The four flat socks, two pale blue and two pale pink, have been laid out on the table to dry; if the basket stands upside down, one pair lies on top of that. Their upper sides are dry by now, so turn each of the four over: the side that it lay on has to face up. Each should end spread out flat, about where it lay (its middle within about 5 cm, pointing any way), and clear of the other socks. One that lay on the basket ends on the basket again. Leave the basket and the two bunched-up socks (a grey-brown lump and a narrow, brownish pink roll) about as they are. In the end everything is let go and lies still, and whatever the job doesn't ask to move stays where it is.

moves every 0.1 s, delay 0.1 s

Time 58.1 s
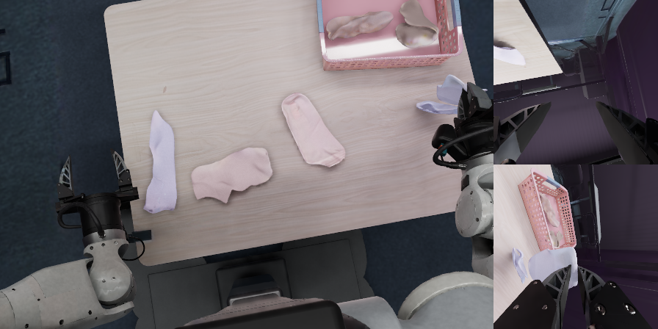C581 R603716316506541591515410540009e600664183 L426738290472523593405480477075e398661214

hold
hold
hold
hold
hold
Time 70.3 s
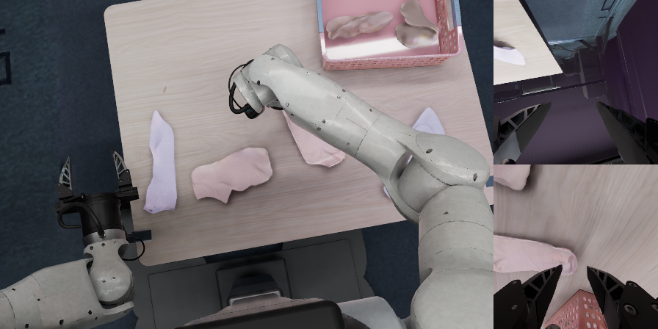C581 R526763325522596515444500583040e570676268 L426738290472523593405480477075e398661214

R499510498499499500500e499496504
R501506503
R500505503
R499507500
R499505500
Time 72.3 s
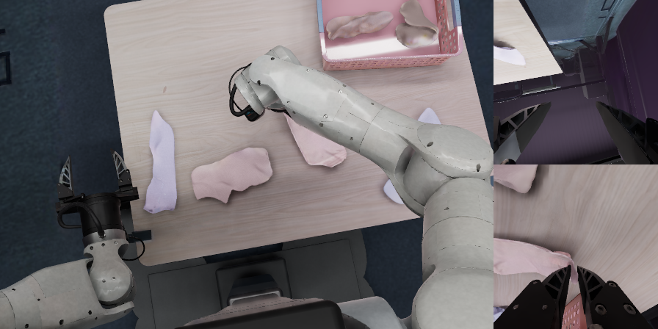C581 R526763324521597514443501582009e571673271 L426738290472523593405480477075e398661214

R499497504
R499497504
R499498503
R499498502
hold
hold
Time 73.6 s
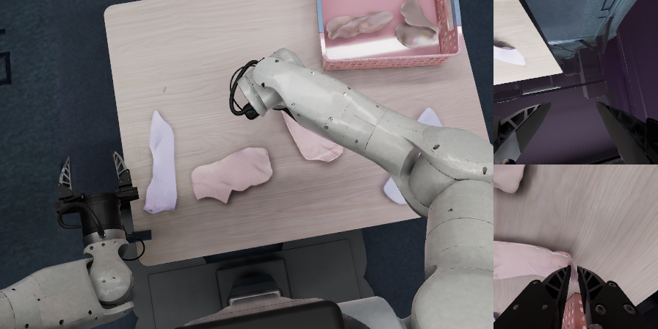C581 R523763327511596525443485581009e577674267 L426738290472523593405480477075e398661214

R496503501512499512492e525506480
R497498501514499514492e529505477
R498492500515499514492e530504475
R500486500517500514492e531501473
R501478499518500514492e531499473
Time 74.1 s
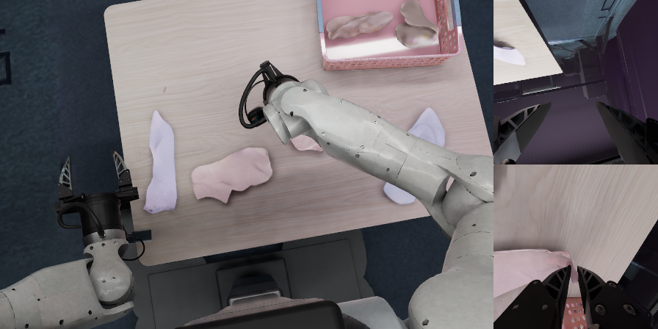C581 R519757331487586550449451571009e588675258 L426738290472523593405480477075e398661214

R503472496517499513492e530496473
R504465496518499512492e529493474
R505461494518500511492e527491476
R504459491517499510492e525489478
R504460490515499509492e522489480
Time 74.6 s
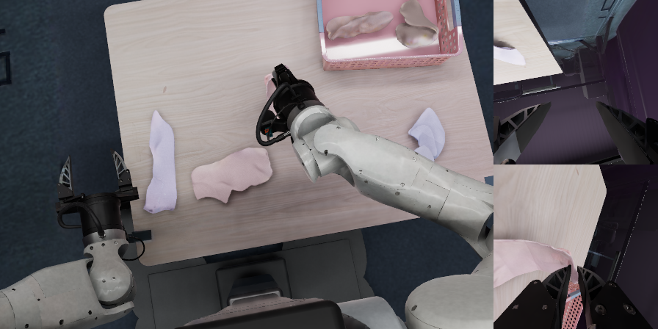C581 R518736331469559575464420548009e601673247 L426738290472523593405480477075e398661214

R505463490513499508492e519489483
R504468490511499506492e515490486
R503477491508499504492e511492490
R502487494504499502492e507495494
R502496497e503498497
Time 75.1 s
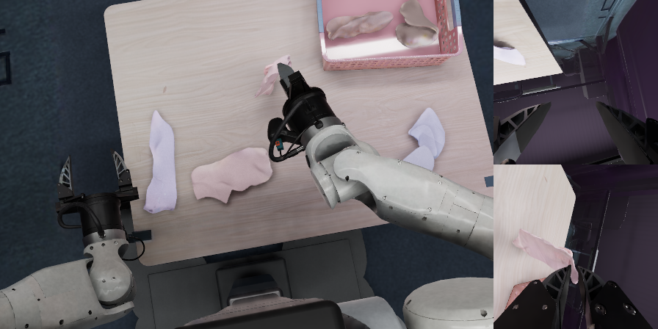C581 R519721328463541583472410532009e608669241 L426738290472523593405480477075e398661214

hold
hold
hold
hold
hold
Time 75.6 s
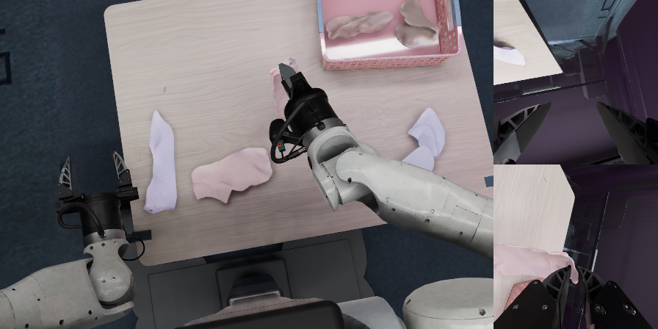C581 R519721328463541583472410532009e609668240 L426738290472523593405480477075e398661214

hold
hold
hold
hold
hold
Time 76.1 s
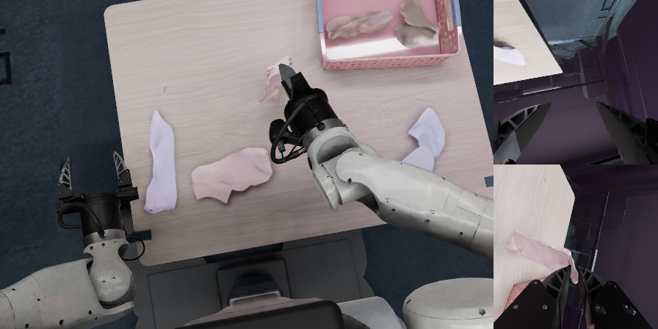C581 R519721327462541583472410532009e609667240 L426738290472523593405480477075e398661214

R505504495e503498497
R516514481499500500492e510491491
R531527464497500498492e518482485
R540532453496500496492e522475483
R540528455495501496492e520475485
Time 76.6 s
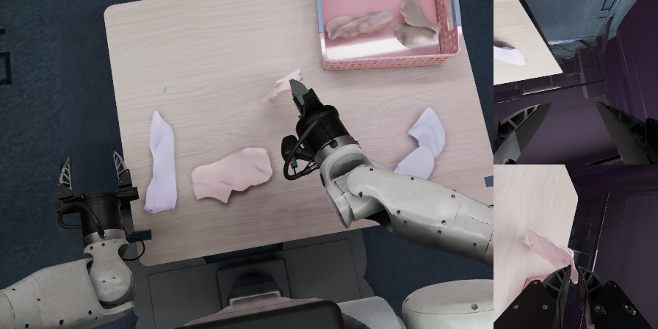C581 R528727317462542583472410532009e613663236 L426738290472523593405480477075e398661214

R529520467496501497492e513481490
R514510484e506491496
R504504495
hold
hold
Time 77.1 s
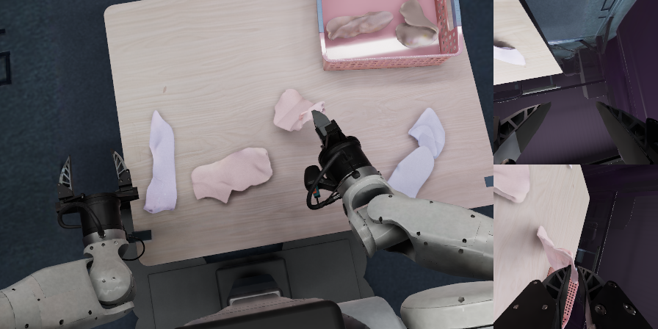C581 R536732309464545582469412535009e618658233 L426738290472523593405480477075e398661214

hold
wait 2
R508518492499500499492e499504494
R527555472495500496492e496512479
R545586447491500492492e494517465
R542577442490500493492e494513466
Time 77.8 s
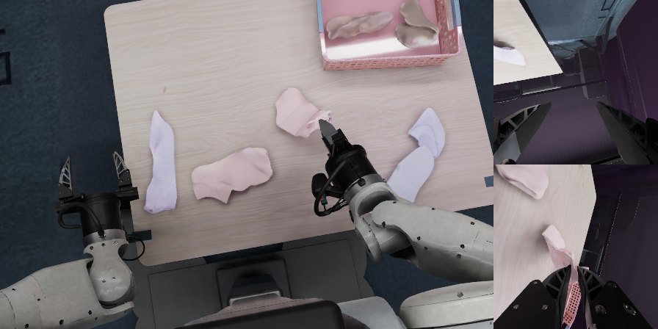C581 R545749301466550580465415538009e617660229 L426738290472523593405480477075e398661214

R521540463493501497492e497506481
R505510488
hold
hold
hold
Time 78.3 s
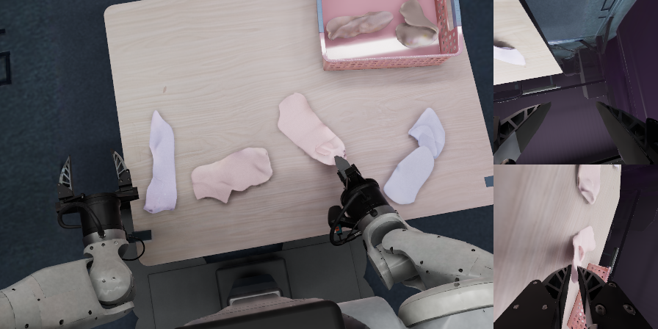C581 R551759291468556577462418544009e616663222 L426738290472523593405480477075e398661214

R499500501500500500532
R499500500500500500532
R500500500500500500524
R500500500500500500506
hold
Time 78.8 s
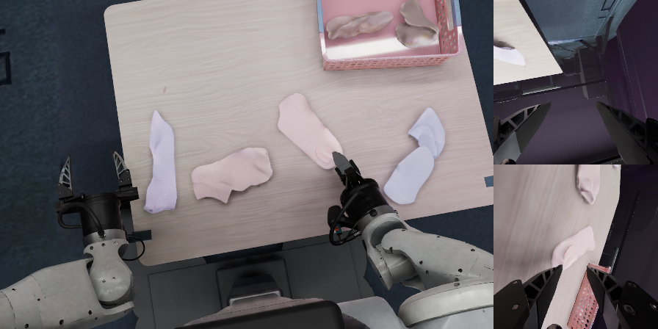C581 R551759291468556577463418544039e616663222 L426738290472523593405480477075e398661214

hold
hold
R503496497
R506492493
R509491491
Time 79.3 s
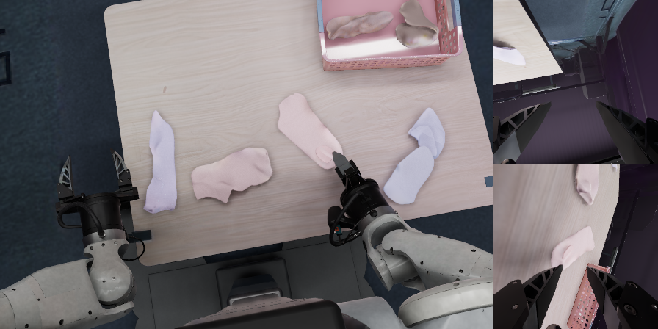C581 R551757290468555577463418544040e617661222 L426738290472523593405480477075e398661214

R510492490
R508494492
R509493492
R509492492
R510491490
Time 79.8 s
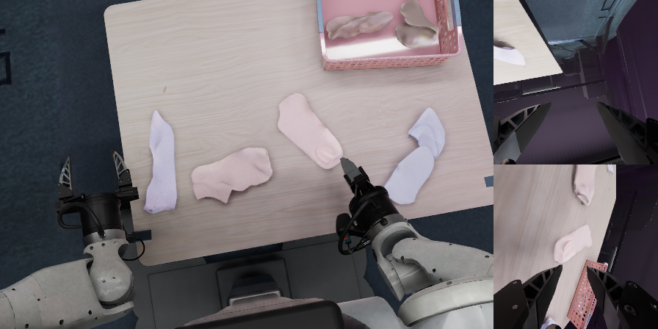C581 R555753286468555577463418544040e620656222 L426738290472523593405480477075e398661214

R510491490
R508494492
R505497495
R503499498
hold
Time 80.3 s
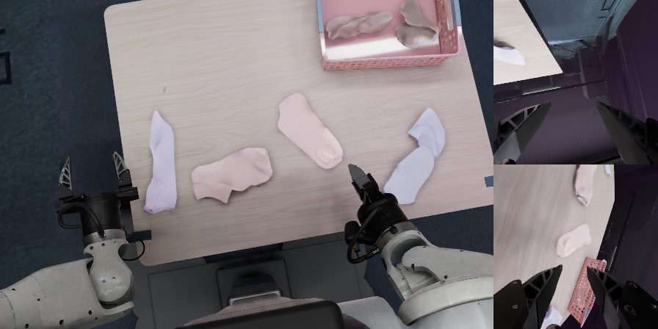C581 R557751283468556577463418544040e622650224 L426738290472523593405480477075e398661214

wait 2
R531498524505499492500e503491508
R596482577516499475500e509472523
R582481567514499478500e508475520
R599454585518500474500e508466523
R593448578516500475500e506467520
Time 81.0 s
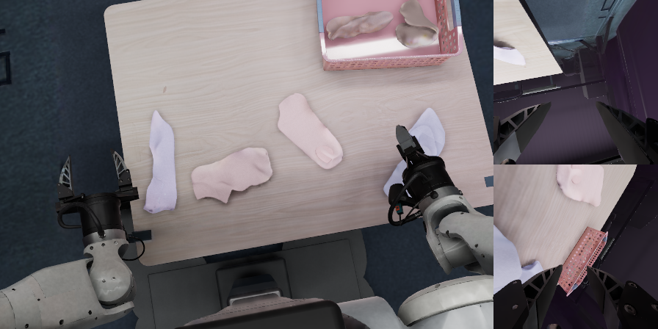C581 R588744307482548586440426530040e624643229 L426738290472523593405480477075e398661214

R563458557512500483500e504477514
R514488513503500496500
hold
hold
hold
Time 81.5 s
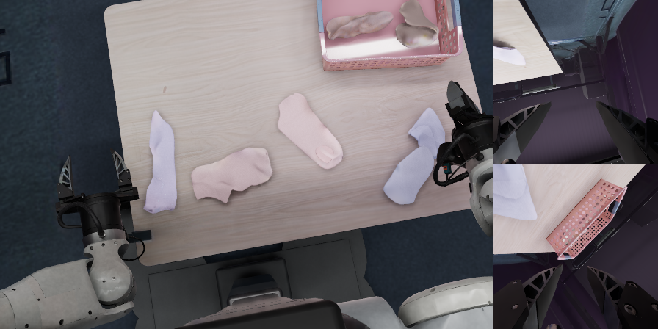C581 R605733322490541591429433522040e625637233 L426738290472523593405480477075e398661214

hold
hold
hold
hold
hold
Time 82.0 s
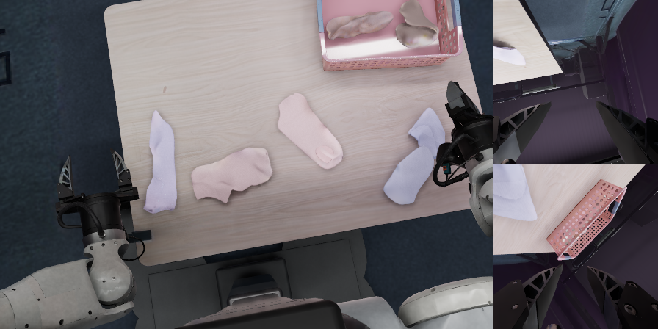C581 R604733322489541591430433522040e625637233 L426738290472523593405480477075e398661214

hold
hold
hold
hold
hold
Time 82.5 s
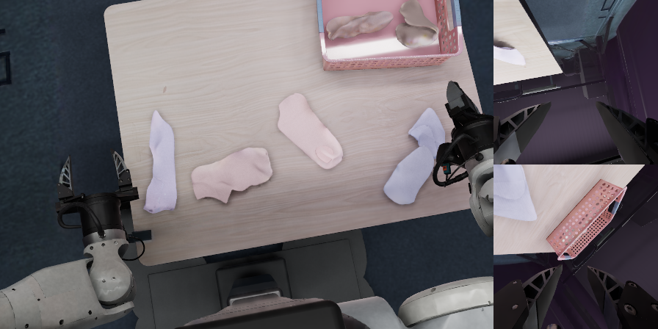C581 R604733322489541591430433522040e625637233 L426738290472523593405480477075e398661214

done
